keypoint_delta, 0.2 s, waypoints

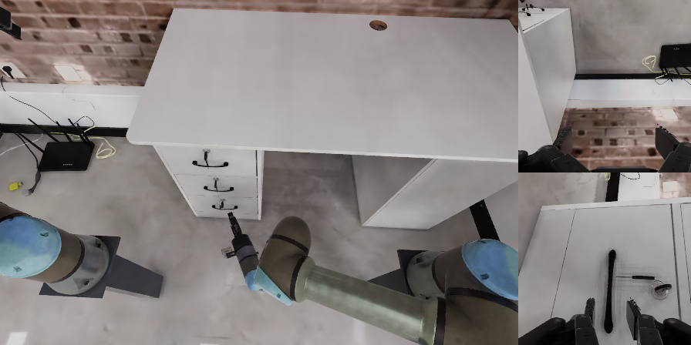R -122 1115 399, -38 23 90, -9 -97 21, 36. L -532 331 511, 1 87 49, -100 -1 3, 88. Camera 560, 0 87 49, 100 0 0

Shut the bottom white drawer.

R517473458502535492497464507 L500500500495500500504500500
